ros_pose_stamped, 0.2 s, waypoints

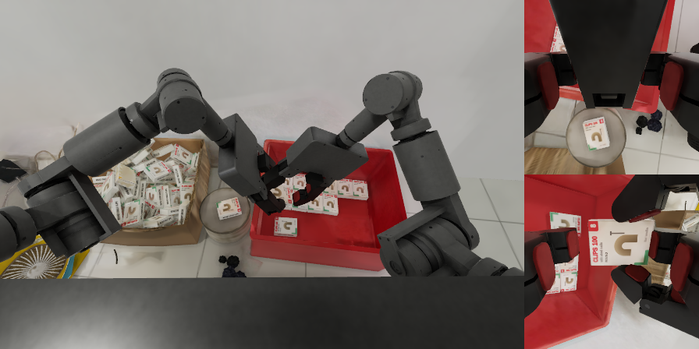R 530 -50 274, 0 47 -88, -5 88 47, 95. L 525 -43 292, 3 -44 -90, -100 -1 -2, 43. Base. Camera 138 1 968, 56 1 -83, 0 -100 -1
right_pose: {position: {x: 0.5299, y: -0.0502, z: 0.2735}, orientation: {x: -0.022, y: 0.969, z: 0.244, w: 0.005}}
right_gripper: {position: 0.0953}
left_pose: {position: {x: 0.5251, y: -0.0427, z: 0.2921}, orientation: {x: 0.690, y: -0.688, z: 0.168, w: 0.149}}
left_gripper: {position: 0.0432}
base: {forward: 0.0000, left: 0.0000, turn_left: 0.000}

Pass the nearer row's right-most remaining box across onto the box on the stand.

right_pose: {position: {x: 0.5301, y: -0.0465, z: 0.2755}, orientation: {x: -0.019, y: 0.970, z: 0.244, w: 0.006}}
right_gripper: {position: 0.1060}
left_gripper: {position: 0.0330}
base: {forward: 0.0000, left: 0.0000, turn_left: 0.001}
